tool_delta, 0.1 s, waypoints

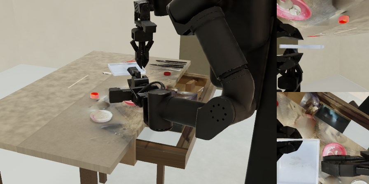R 18 421 1327, 0 100 0, -96 0 -26, 5. L -29 433 1227, -27 -1 96, 0 -100 -1, 38. Camera 542, 0 38 92, 100 -1 0

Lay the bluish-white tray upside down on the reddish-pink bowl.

R500500500500501501495 L497501516500499500498
